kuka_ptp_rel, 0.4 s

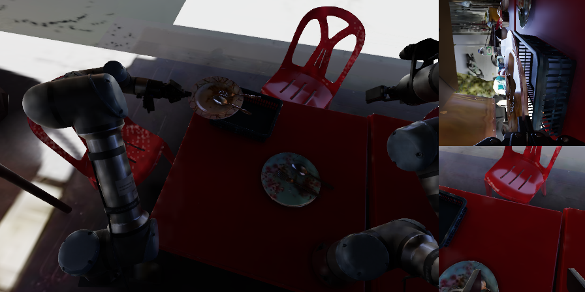R joints -72 -54 -113 -77 81 17, 378 -447 412, 46 -2 -89, -2 -100 1, 87. L joints -77 -135 -82 -121 20 -111, 642 142 116, -9 -99 -13, 2 13 -99, 3. Camera -103 -2 997, 49 1 -87, 1 -100 0

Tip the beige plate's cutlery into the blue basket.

L: PTP_REL {A1 0.02, A2 0.00, A3 0.02, A4 -0.13, A5 -0.04, A6 0.11}
L: GRIP(0.1)
